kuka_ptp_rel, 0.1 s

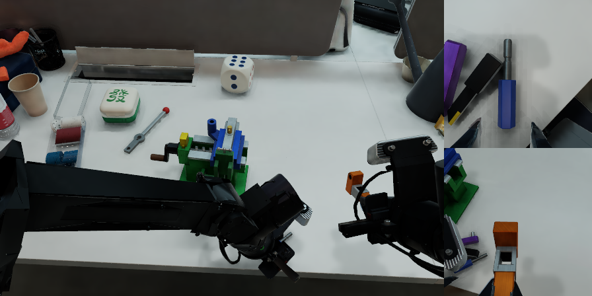R joints 19 44 45 -39 2 2, 257 -229 204, 73 21 -65, 26 -96 -1, 14. L joints -59 118 83 -30 -7 -11, 263 -97 29, 28 -30 -91, -72 -69 0, 38. Camera -32 -36 616, 68 5 -73, 7 -100 0

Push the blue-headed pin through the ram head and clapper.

R: GRIP(0.0)
L: PTP_REL {A1 0.04, A2 0.49, A3 0.13, A4 0.34, A5 0.02, A6 0.05}
L: GRIP(37.1)
